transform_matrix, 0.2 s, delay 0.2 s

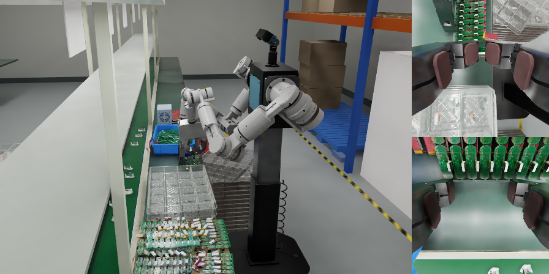R 458 -345 17, 9 0 -100, 4 100 1, 101. L 370 -177 144, -11 -51 -86, -99 2 11, 15. Camera 518 1776 955, -10 -93 -34, -99 10 0
right matrix: -0.995 0.037 0.095 0.458 0.037 0.999 0.003 -0.345 -0.094 0.007 -0.996 0.017; gripper: 0.101
left matrix: 0.044 -0.993 -0.106 0.370 -0.863 0.016 -0.505 -0.177 0.504 0.114 -0.856 0.144; gripper: 0.015

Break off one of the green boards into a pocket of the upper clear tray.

right matrix: -0.995 0.036 0.094 0.457 0.037 0.999 0.003 -0.345 -0.094 0.007 -0.996 0.017
left matrix: 0.016 -0.996 -0.093 0.376 -0.864 0.033 -0.503 -0.170 0.504 0.088 -0.859 0.187
